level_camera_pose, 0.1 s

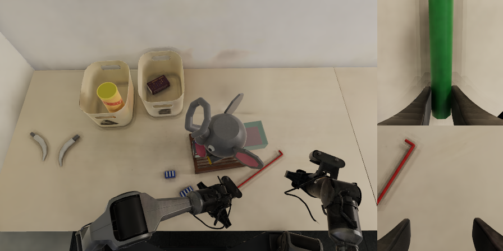R 352 754 156, 14 94 30, 91 0 -40, 57. L 70 889 102, 0 100 2, 57 2 -82, 18. Camera 915, -1 91 42, 100 1 0
R588689289514594530591500460057 L518722275500600502557502418018

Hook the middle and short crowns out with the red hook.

R588689289514594530592500460056 L518723275501600502557502418003
